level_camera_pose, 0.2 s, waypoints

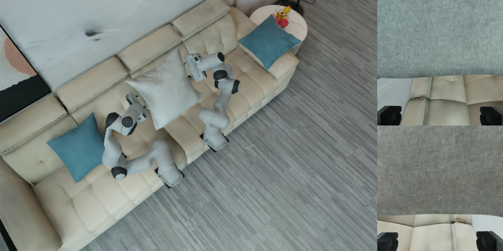R -16 1687 1269, -83 56 1, -45 -68 58, 78. L -324 1674 1003, 12 56 82, 50 68 -54, 78. Camera 2792, 0 90 44, 100 0 0
R496922567417556501455432558078 L419918501512556582550568446078

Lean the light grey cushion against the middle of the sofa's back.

R486929566416554502457431558078 L420928511515554583549569446078
